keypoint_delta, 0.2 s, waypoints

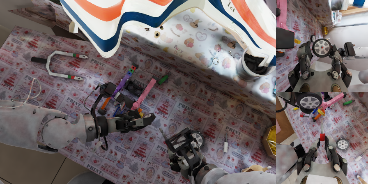R 101 906 43, -49 71 51, 83 19 53, 15. L 16 870 120, 93 31 18, 34 -93 -14, 64. Camera 1030, 0 97 23, 100 0 0

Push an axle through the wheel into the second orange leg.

R497498500499494504471488490 L500500500486538506514463495
